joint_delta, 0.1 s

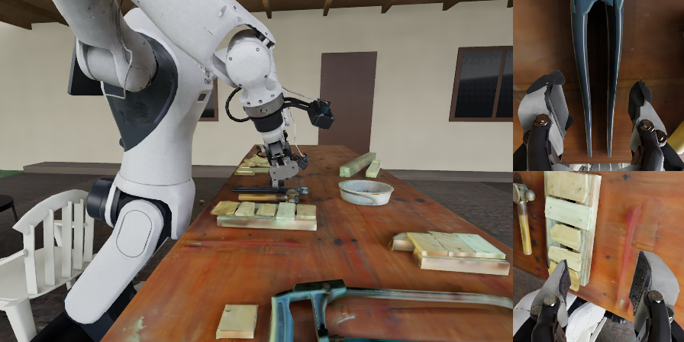R joints -98 35 89 -123 54 6 31, 365 -244 193, 28 44 -85, 12 -90 -42, 60. L joints 147 67 -113 -110 -71 25 -12, 333 210 19, 3 0 -100, -3 -100 0, 57. Camera 365 -869 318, -10 97 -21, 100 10 0

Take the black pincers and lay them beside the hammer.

R500500500500500500500501 L454488502472498508478502
